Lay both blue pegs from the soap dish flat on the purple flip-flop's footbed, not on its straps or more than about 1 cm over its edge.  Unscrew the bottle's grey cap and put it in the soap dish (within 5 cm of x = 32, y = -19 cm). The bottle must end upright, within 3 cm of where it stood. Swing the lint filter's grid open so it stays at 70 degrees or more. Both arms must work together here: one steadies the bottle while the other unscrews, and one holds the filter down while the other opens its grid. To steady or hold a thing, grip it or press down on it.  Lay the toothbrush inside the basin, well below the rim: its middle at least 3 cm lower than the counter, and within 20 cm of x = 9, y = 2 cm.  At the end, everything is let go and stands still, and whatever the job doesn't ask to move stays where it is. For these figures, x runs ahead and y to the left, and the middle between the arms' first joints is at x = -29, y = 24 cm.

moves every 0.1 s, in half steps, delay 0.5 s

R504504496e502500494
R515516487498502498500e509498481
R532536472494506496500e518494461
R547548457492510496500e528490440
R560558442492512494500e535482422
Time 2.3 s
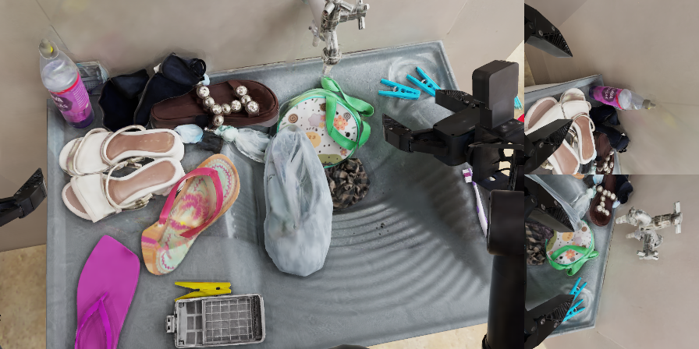C569 R562661347463558573590503543103e583652226 L399660319507557582600501491103e431656206

R571562428491514491500e542474408
R577564417487516489500e546462403
R584556409487518489500e548450401
R582546405487518489500e548438399
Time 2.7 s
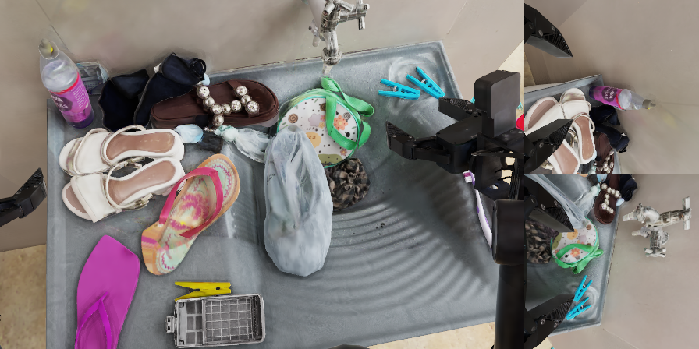C569 R566666342466560573592503540103e586651219 L399660319507557582600501491103e431656206

R582538401487518487500e546426403
R578528403487518487500e546418411
R572520404487518487500e541414420
R566512412487516489500e538412434
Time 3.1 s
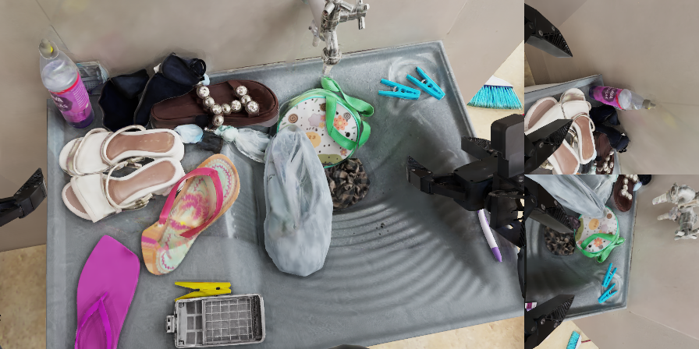C569 R580677328478566572596500530103e594644202 L399660319507557582600501491103e431656206

R555506419487514491500e533416448
R548502431487514489500e528424462
R538500442489512491500e522436471
R525498457492508494500e515450481
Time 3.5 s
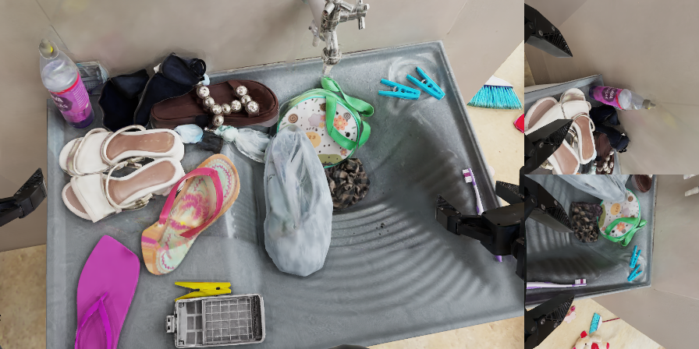C569 R595682310492572569598495516103e602630186 L399660319507557582600501491103e431656206

R516498475494504496500e511468489
R507500490e506486496
R504498498
hold
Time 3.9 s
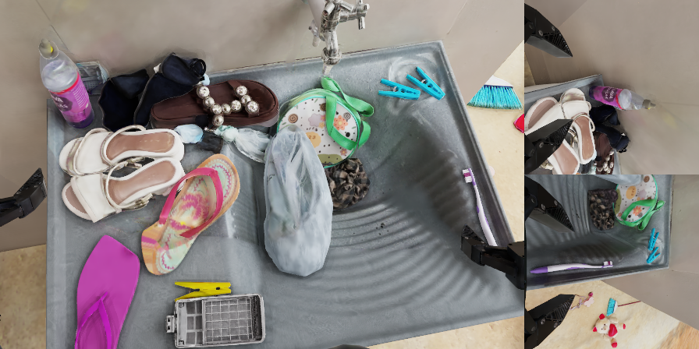C569 R604683296503578563599491507103e608616177 L399660319507557582600501491103e431656206

hold
hold
hold
R498504504500500500460
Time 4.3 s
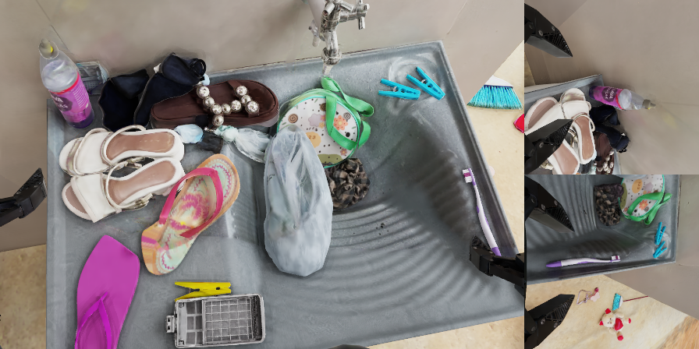C569 R606682293506579561599489505103e610611175 L399660319507557582600501491103e431656206

R497506510500498500460
R497508514500498500460
R497508514500498500460
R497508514500498500461
R497508514500498500471
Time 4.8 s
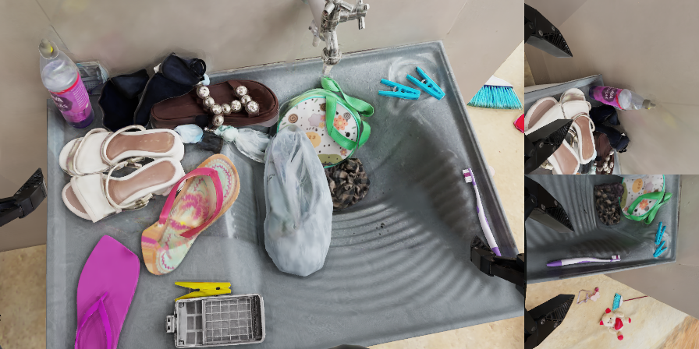C569 R606683293506579561599489505100e610611176 L399660319507557582600501491103e431656206

R497508514500500500483
R497508512500500500494
R497508512
R499510512
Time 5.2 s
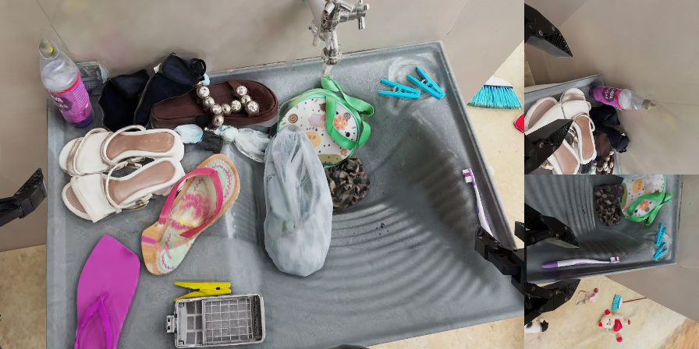C569 R605684296504579561599489507046e611612178 L399660319507557582600501491103e431656206

R499510512502498500500
R499508508
R498510504
R500514504
